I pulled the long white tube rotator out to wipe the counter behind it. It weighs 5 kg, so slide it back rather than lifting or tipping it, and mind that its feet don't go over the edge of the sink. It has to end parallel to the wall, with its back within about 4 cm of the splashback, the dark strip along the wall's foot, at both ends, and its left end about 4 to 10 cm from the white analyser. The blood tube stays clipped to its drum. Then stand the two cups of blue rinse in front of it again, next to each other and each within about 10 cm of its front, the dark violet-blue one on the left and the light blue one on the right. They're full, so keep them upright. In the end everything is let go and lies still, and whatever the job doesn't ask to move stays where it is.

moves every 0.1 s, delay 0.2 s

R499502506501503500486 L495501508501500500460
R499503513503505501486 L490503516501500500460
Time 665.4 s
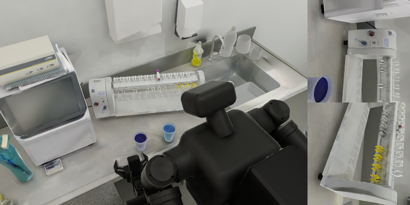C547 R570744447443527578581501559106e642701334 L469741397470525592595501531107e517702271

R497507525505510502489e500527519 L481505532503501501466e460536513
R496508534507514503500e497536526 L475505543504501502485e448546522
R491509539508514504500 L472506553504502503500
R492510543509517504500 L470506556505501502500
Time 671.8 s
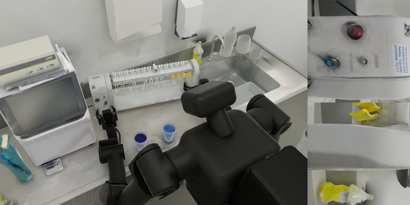C547 R559753535474503596596500526094e621737410 L430757482470505595595500530067e467736348

R493497523e487496518 L503502517e498496517
R494494522500498500500 L505497514
R490497531499496500500e483494525 L507497509e497497506
R493489526 L506498509e496496507
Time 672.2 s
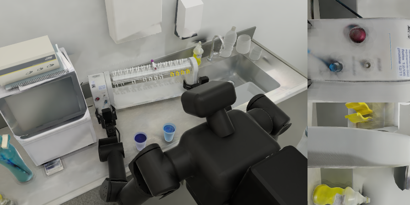C547 R558752537471503596596500529094e620737412 L430758484469506595595500531067e467735351

R490493538499496500500e481492530 L507501512e495495511
R500500500500500500500 L500500500500500500500
R500500500500500500500 L500500500
R502494499 L497502505
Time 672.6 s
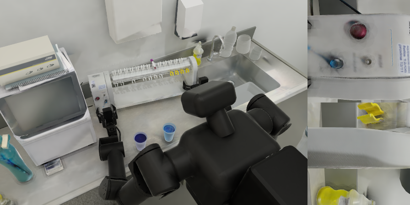C547 R558755537470505595595500530093e620736413 L430758485470506595595500531067e466734352

R502501496 L497501505
R502501499 L500498500
L501498499
L502497498
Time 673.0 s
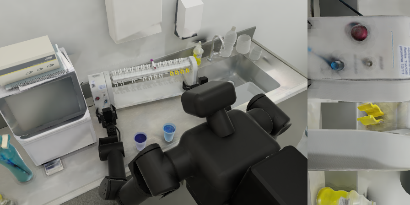C547 R557754537470504595596500530093e619736413 L430759485469506595595500531067e466734352

hold
hold
hold
hold
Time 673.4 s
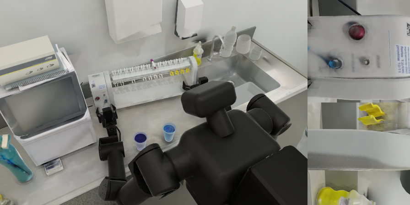C547 R558755537470504595596500530093e619736413 L430758485469506595595500531067e466734351

hold
R500498506502501500500 L501501498500501500500
R499497512503503501500 L503500498501502501500
R496496512 L502499501
R495494508 L500500504
R497493510500499500500 L501499505
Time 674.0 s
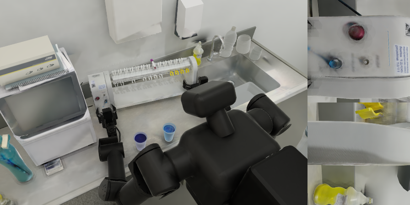C547 R558754540473502596596500527093e618736415 L430758485470505595595500530067e466734351

R496493514499498500500 L503497505
R494494520499497500500e493494517 L504498504
R493492522500497500500e492493519 L503499503
R494492522500498499500 L503499503
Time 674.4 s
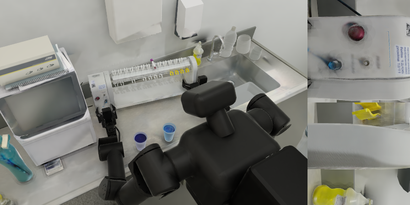C547 R558753540473502596596500527094e617736415 L430758485470505595595500530067e466734352

R495495515500498500500 L503499503
R495495515e493495512 L504499503
R493498519498498500500e490494516 L503500504e496497502
R495495518499498500500e491494515 L503500505e495497504
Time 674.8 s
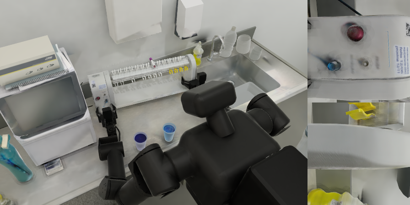C547 R556752546469503595595500531094e615735420 L430757486470505595595500530067e466734352

R500500500500500500500 L500500500500500500500
R500500500500500500500 L500500500
R499503502 L497502505
L498500505
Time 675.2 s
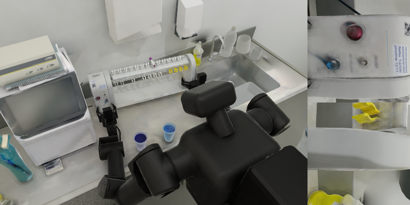C547 R556754545468504595595499532094e616735420 L431757486470505595595500530067e465734353

R499501497 L499499505
L499498504
L502497498
L503497497
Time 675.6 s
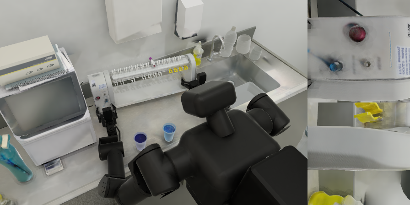C547 R556754545467504594594499533093e615734420 L430758486470505595595500530067e465734353

L502498498
hold
hold
hold
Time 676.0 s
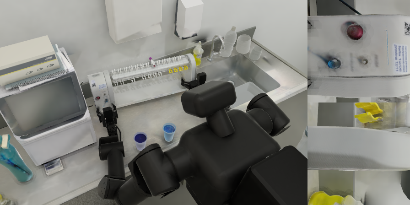C547 R556754545467504594594499533093e615735420 L431757486470505595595500530067e465734352

R499500502500501501500
R498500505
R496496508
R496491509
R495493510499498500500
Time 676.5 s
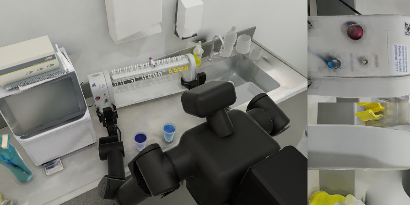C547 R556754546468504595595500532093e615735420 L431757486470505595595500530067e465734352

R494493513
R494493514500497500500e493495512
R493494517500497500500
R489495524499495500500e486490521
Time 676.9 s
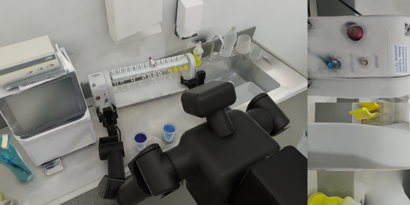C547 R555753548467505594595500533094e614734423 L431757486470505595595500530067e465734352

R491489523500497500500e487490520
R487490534499495500500e481486529
R490483528501497501500
R484488537499495500500e476484533
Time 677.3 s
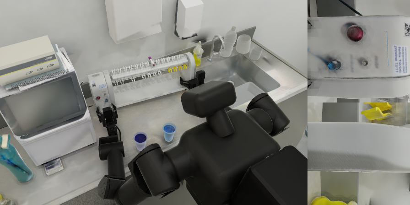C547 R555755549465507593593500536094e613733424 L431757486470505595595500530067e465734352

R492477527501498501500
R500500500500500500500
R500500500500500500500
R499516494497498499500
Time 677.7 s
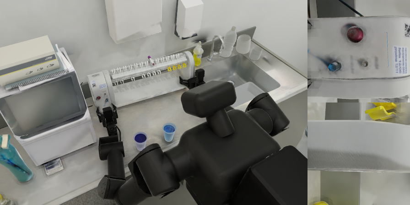C547 R553755553461509592592500539094e612731427 L431757486470505595595500530067e465734352

R499502504
R500499502
hold
hold
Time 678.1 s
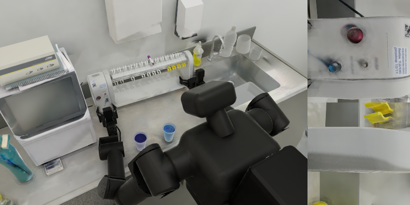C547 R553757552460510591592500540093e611731427 L431757486470505595595500530067e465734352

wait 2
R499493504502501500500
R498487510504503501500
R496483512503502501500
R495485510
R494487512500498500500e496493510
